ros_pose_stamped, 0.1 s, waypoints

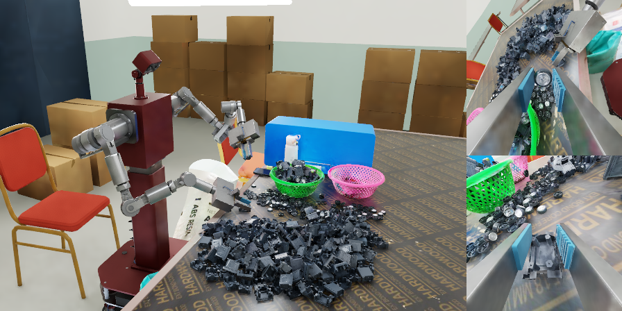R 537 -59 36, 78 42 -48, 31 -91 -28, 31. L 483 98 206, 39 -71 -58, -86 -6 -51, 23. Camera 1034 -1616 863, -32 88 -34, 94 34 0
right_pose: {position: {x: 0.5369, y: -0.0587, z: 0.0362}, orientation: {x: -0.856, y: -0.072, z: -0.470, w: 0.203}}
right_gripper: {position: 0.0307}
left_pose: {position: {x: 0.4826, y: 0.0980, z: 0.2062}, orientation: {x: 0.572, y: -0.681, z: 0.448, w: 0.091}}
left_gripper: {position: 0.0229}

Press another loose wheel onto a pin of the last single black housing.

right_pose: {position: {x: 0.5365, y: -0.0580, z: 0.0343}, orientation: {x: -0.857, y: -0.073, z: -0.468, w: 0.203}}
right_gripper: {position: 0.0000}
left_pose: {position: {x: 0.4837, y: 0.0979, z: 0.2064}, orientation: {x: 0.575, y: -0.679, z: 0.446, w: 0.096}}
left_gripper: {position: 0.0000}
